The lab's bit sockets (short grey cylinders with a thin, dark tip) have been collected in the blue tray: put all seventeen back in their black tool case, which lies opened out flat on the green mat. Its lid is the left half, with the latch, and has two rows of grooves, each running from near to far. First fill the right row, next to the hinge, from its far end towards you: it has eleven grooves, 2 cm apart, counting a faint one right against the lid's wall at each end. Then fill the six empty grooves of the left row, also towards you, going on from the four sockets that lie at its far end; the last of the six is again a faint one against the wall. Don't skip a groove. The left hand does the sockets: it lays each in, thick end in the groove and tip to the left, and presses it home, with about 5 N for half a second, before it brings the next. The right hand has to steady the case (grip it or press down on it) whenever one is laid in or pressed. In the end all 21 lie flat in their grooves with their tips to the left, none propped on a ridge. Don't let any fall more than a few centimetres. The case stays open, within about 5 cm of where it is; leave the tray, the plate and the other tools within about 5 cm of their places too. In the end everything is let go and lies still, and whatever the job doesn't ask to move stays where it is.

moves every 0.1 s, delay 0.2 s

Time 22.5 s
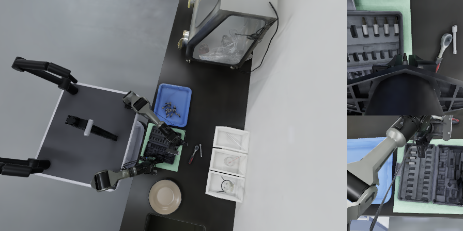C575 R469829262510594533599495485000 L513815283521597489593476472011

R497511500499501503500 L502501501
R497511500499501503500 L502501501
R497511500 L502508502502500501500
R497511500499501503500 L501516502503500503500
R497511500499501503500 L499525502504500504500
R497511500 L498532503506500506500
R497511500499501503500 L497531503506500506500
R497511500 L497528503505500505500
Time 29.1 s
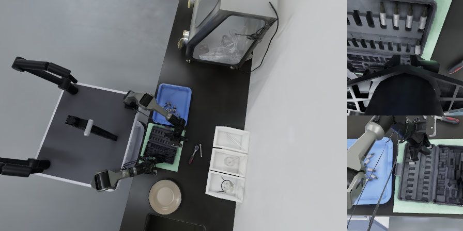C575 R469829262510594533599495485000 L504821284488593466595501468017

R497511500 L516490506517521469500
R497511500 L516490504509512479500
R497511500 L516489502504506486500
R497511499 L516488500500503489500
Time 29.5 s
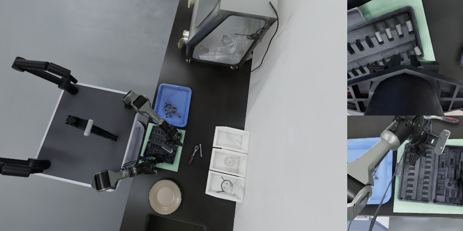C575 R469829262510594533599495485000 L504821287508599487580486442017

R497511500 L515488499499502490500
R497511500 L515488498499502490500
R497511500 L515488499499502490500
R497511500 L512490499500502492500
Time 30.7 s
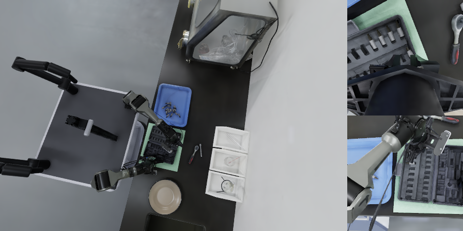C575 R469829262510594533599495485000 L508818287517598487577479440017

R497511500499501503500
R497511500 L502499510499494501500
R497511500 L504499519499489502500
R497511500 L509501545499475505500
R497511500 L514504569499463508500
R497511500 L518506585497453509500
R497511500 L518507590496449508500
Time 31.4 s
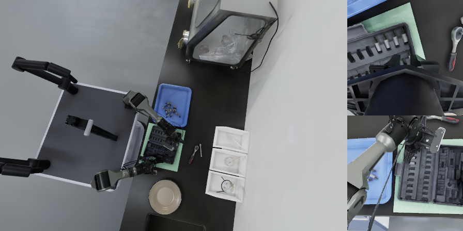C575 R469829262510594533599495485000 L510817297517598489588480458017

R497511500 L517516587497447509500
R497511500 L515525584497447511500
R497511500 L510530564498459510500
R497511500 L505531546499470510500
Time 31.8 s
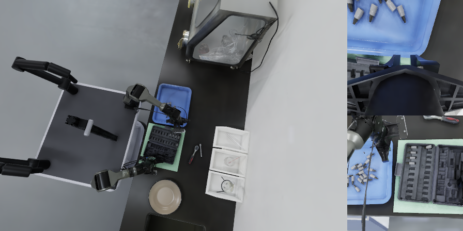C575 R469829262510594533599495485000 L517818326515599496598486515017

R497511500 L499526524500484508500
R497511500 L496520510500492507500
R497511500 L494515504500497505500
R497511500 L494514502500498505500
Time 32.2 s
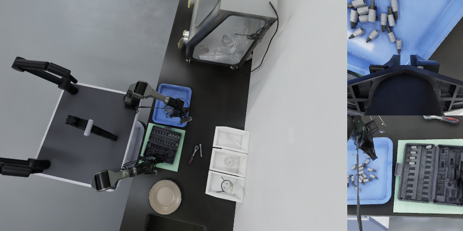C575 R469829262510594533599495485000 L520822338512599499592490539017

R497511500 L494513502500499505500
R497511500 L494513502500499505500
R497511500 L494511502500499504500
R497511500 L495507502500499503500
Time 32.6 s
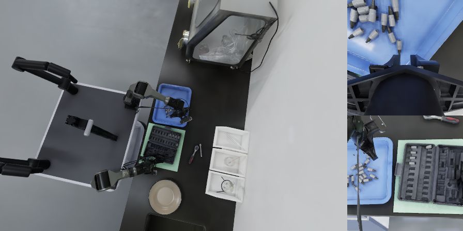C575 R469829262510594533599495485000 L519823337511599498592491539017

R497511500 L498504501
R497511500
R497511500
R497511500
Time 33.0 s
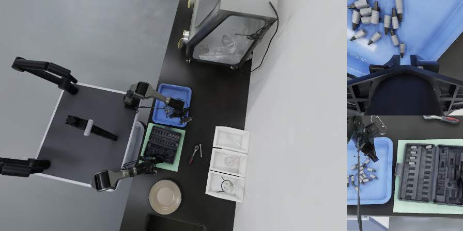C575 R469829262510594533599495485000 L518825338508600499592493540017

R497511500
R497511500 L500493500500500500483
R497511500 L500487500500500500483
R497511500 L498478493500503498500
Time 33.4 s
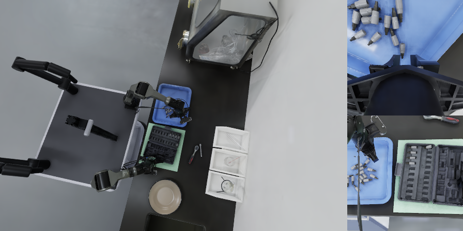C575 R469829262510594533599495485000 L518826338508600499592493540005

R497511500 L496470486499506496500
R497511500 L493474465500514496500
R497511500 L490482444501522497500
R497511500 L486489427502528498500
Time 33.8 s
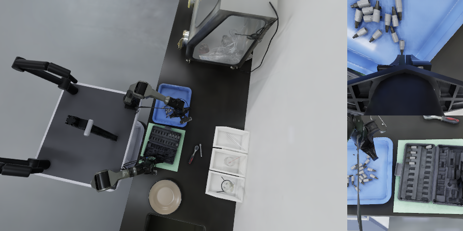C575 R469829262510594533599495485000 L518820334510599497593491537000

R497511500 L484494422503531498500
R497511500 L484495421503531497500
R497511500 L484494421503530496500
R497511500 L486494425502528495500
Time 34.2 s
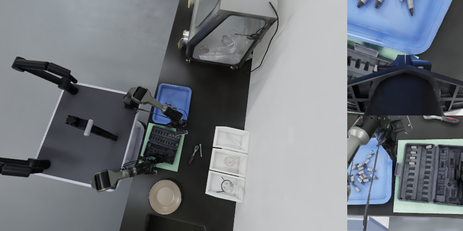C575 R469829262510594533599495485000 L514818309511599494599490506000

R497511500 L487495429502526494500
R497511500 L491499449502519495500
R497511500 L494501466502513497500
R497511500 L497499484502507498500
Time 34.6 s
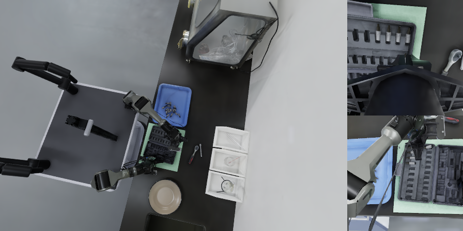C575 R469829262510594533599495485000 L510819287512599492597487481000

R497511500 L500495494501504498500
R497511500 L501491499500503497500
R497511500 L501490500500503497500
R497511500 L501490500500502497500
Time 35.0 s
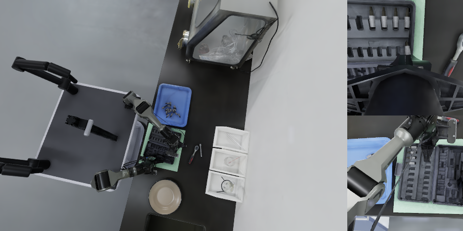C575 R469829262510594533599495485000 L509821281511599493596487474000

R497511500 L501490500500502497500
R497511500 L501490500500502497500
R497511500 L500491499
R497511500 L500493499
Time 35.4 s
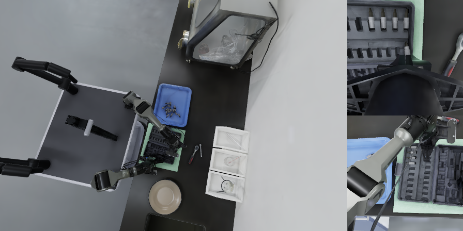C575 R469829262510594533599495485000 L509821281512599493595487473000

R497511500 L499496499
R497511500
R497511500
R497511500
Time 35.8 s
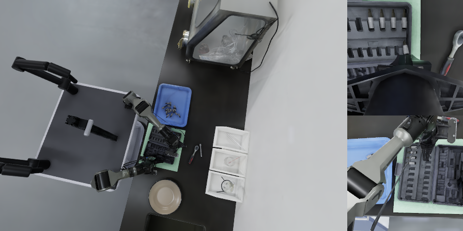C575 R469829262510594533599495485000 L509819281514599492595485472000

R497511500 L499509501502500502500
R497511500 L498517502504500504500
R497511500 L498520502504499504500
R497511500 L499520502503499504500
R497511500 L499517501502500503500
R497511500 L500513501
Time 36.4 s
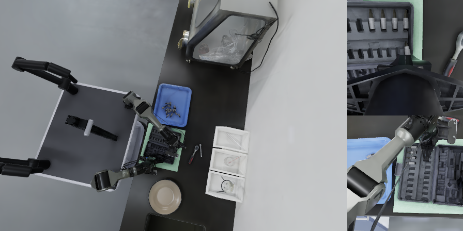C575 R469829262510594533599495485000 L509822281512599495595487472000

R497511500 L500511501
R497511500 L500510501
R497511500 L500509501
R497511500 L501509501
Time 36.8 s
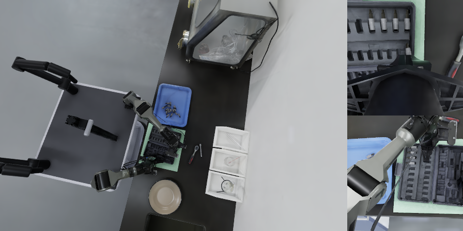C575 R469829262510594533599495485000 L508823281511599495595488471000

R497511500 L501509500
R497511500 L501508500
R497511500 L501504500
R497511499 L501501501
R497511500 L501500503
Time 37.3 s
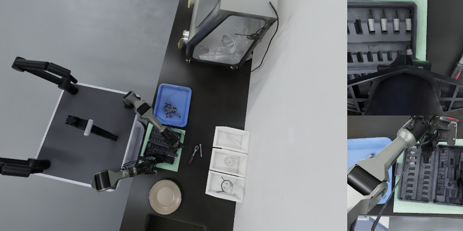C575 R469829262510594533599495485000 L508825282510599497595490471000

R497511500 L501500504
R497511500 L501498504
R497511500 L502497504
R497511500 L502497505
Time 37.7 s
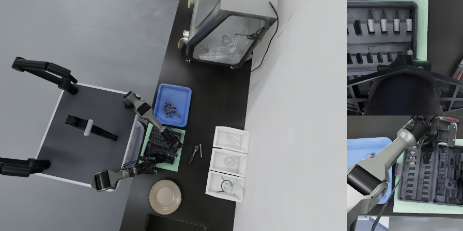C575 R469829262510594533599495485000 L508826282510599497595490471000

R497511500 L502496505
R497511500 L502496505
R497511500 L502494503
R497511500 L502493502
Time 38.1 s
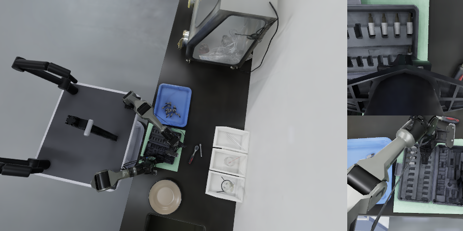C575 R469829262510594533599495485000 L508827283509600497595491471000

R497511500 L501488501
R497511500 L501484501
R497511500 L501485501
R497511500 L501487501
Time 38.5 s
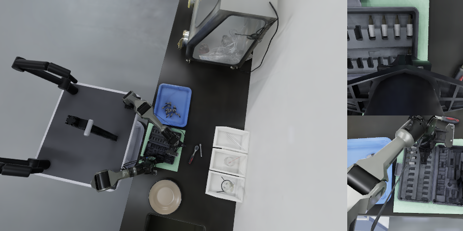C575 R469829262510594533599495485000 L509827284509600497595490471000

R497511500 L501490501
R497511499 L500491502
R497511500 L500491502
R497511500 L500491502
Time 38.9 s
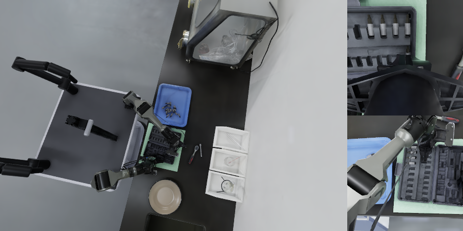C575 R469829262510594533599495485000 L509826283510599496595489471000

R497511500 L500492501
R497511500 L500495500
R497511500 L499498500
R497511500
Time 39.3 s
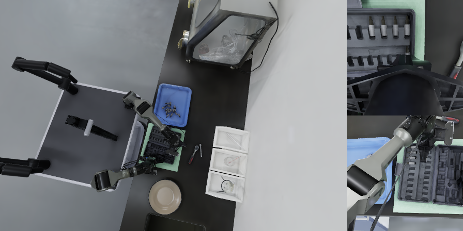C575 R469829262510594533599495485000 L509824284510599496595489471000

R497511500
R497511500
R497511500
R497511500 L499498500498499501517
R497511500 L499495500495499502517
R497511500 L499496500496499502511
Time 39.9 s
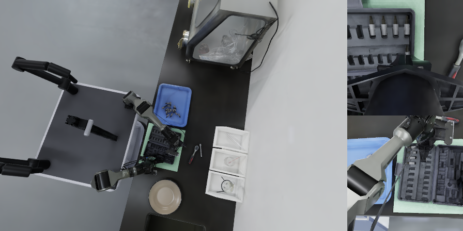C575 R469829262510594533599495485000 L509823284510599496595489471003

R497511500 L500498500497499501500
R497511500 L499501497492498506500
R497511500 L499502496485497512500
R497511500 L499501495479495516500
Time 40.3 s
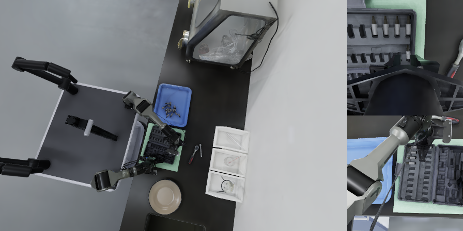C575 R469829262510594533599495485000 L509822284507599491596491474017

R497511500 L499500494476493517500
R497511499 L498499491475492517500
R497511500 L498497489474492517500
R497511500 L497495488474491516500
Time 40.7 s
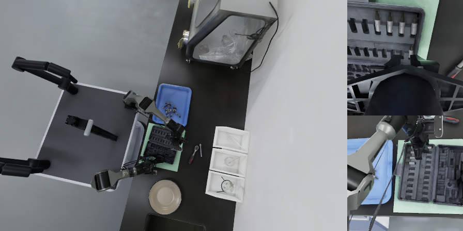C575 R469829262510594533599495485000 L508823285491596472598503481017

R497511499 L497495488475490515500
R497511500 L497496489480491512500
R497511500 L497496489484493509500
R497511500 L497495490490496506500
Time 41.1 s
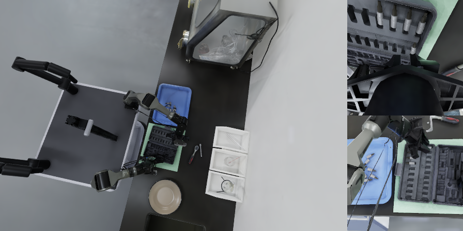C575 R469829262510594533599495485000 L508822284481584449598515489017

R497511500 L497495491493498504500
R497511500 L497496492495498504500
R497511500 L497496492495498503500
R497511500 L497496493496498503500
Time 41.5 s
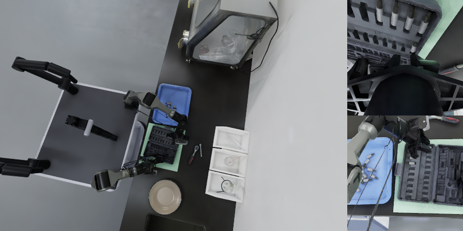C575 R469829262510594533599495485000 L508822283480579442598518491017

R497511500 L498497493496499503500
R497511500 L498502494497499504500
R497511500 L497508497499499504500
R497511500 L497513499500500504500
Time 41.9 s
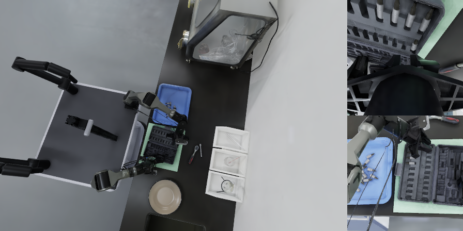C575 R469829262510594533599495485000 L508822282480577440598519492017

R497511500 L497516500501500505500
R497511500 L497520501502500505500
R497511499 L496521501502500506500
R497511500 L497516501502500505500
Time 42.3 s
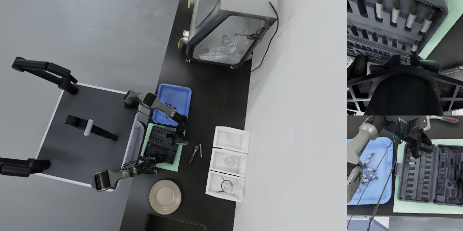C575 R469829262510594533599495485000 L507824281478577440597522492017

R497511500 L497511500501500504500
R497511499 L497508500
R497511500 L497508500
R497511500 L497508500
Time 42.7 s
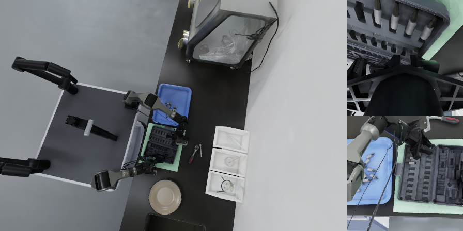C575 R469829262510594533599495485000 L507826281477577440597524493017

R497511500 L497508501
R497511500 L497508501
R497511500 L497507501
R497511499 L497507501
R497511500 L498506501
R497511500 L498506501
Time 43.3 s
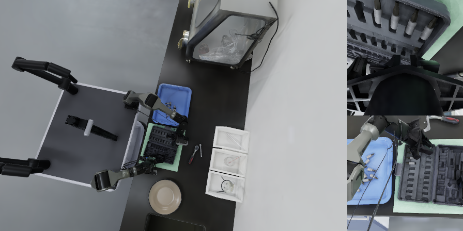C575 R469829262510594533599495485000 L507826281476576440597525493017

R497511500 L498497501
R497511500 L498488501
R497511500 L499478508503499498505
R497511500 L500469516504498494505
R497511500 L505472537511494492500
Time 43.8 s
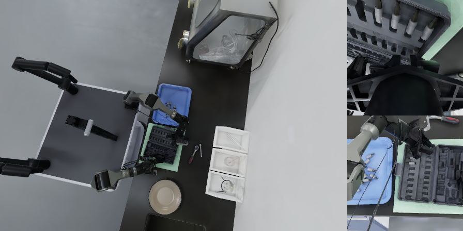C575 R469829262510594533599495485000 L507826282475576440596527494019

R497511500 L510478555517489491500
R497511500 L516487571523484490500
R497511500 L520492579526482488500
R497511500 L522493582527481486500
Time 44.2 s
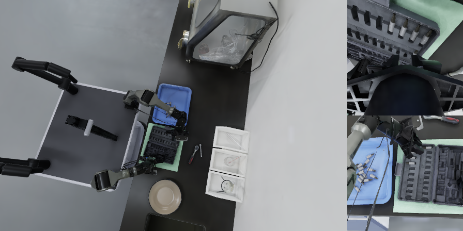C575 R469829262510594533599495485000 L508820293483585450597522503021

R497511500 L524493584527481485500
R497511499 L524504581527482488500
R497511500 L524516578527483490500
R497511500 L521518560521488492500
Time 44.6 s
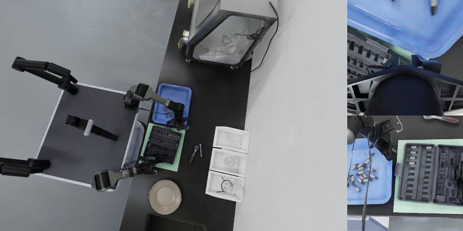C575 R469829262510594533599495485000 L512820321499598478595508530021

R497511500 L517515543516493494500
R497511500 L514508525510497495500
R497511500 L511503515507500495500
R497511500 L510500511505501495500
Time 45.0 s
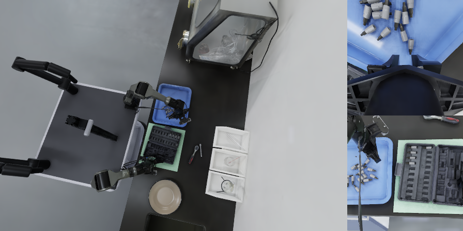C575 R469829262510594533599495485000 L515825335502600494591501541021

R497511500 L510498510504502494500
R497511500 L510498509504502494500
R497511500 L510498509504502495500
R497511500 L508497508503501496500
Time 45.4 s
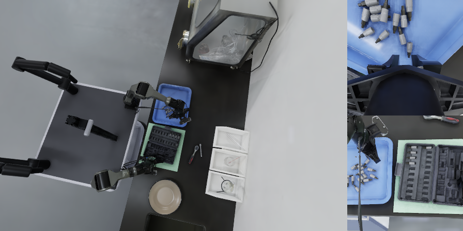C575 R469829262510594533599495485000 L515826336502600495591500541021

R497511500 L506497505502501497500
R497511500 L504498502
R497511500 L502498500
R497511500 L501498500
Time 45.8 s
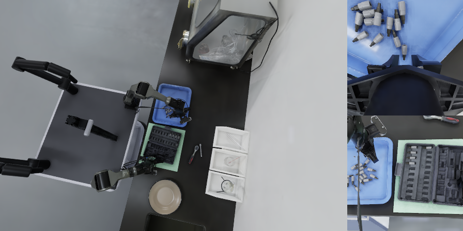C575 R469829262510594533599495485000 L517826338505600498592496540021

R497511500
R497511500
R497511500
R497511500
R497511500 L499506500501500502500
R497511500 L498514501501500504500
R497511500 L497518501502500505500
R497511499 L496521501502500506500
R497511500 L497517501501500505500
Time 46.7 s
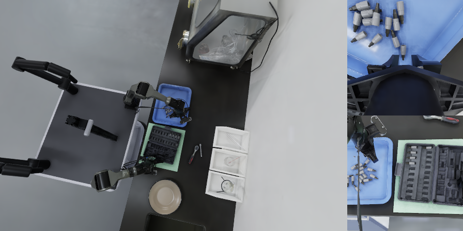C575 R469829262510594533599495485000 L517827338505600499592496540021

R497511500 L497514501501500504500
R497511500 L498510500
R497511500 L499508501
R497511500 L499506500501500502486
